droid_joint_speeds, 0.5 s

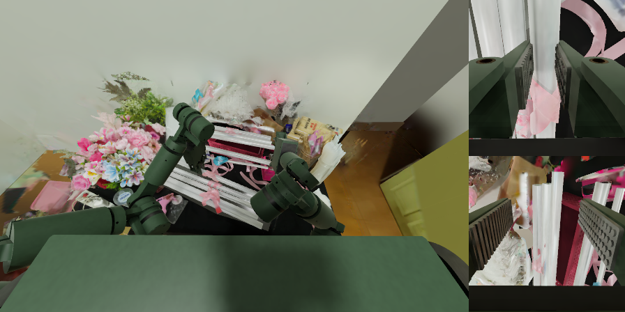R joints 131 -117 31 102 -30 -123 -36, 513 -158 228, 76 -11 -64, -63 14 -77, 59. L joints -122 -118 129 -87 4 127 -113, 499 163 78, 8 4 -100, 93 -36 6, 17. Torso joints 98. Base. Head 0 51. Camera 114 2 676, 62 0 -78, 0 -100 0

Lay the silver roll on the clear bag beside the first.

[0.00, 0.00, 0.00, 0.00, 0.00, 0.00, 0.00, 0.29, 0.00, 0.06, 0.04, 0.02, -0.09, -0.04, -0.07, 0.64, 0.000, 0.000, 0.000, 0.000, 0.00, 0.00]
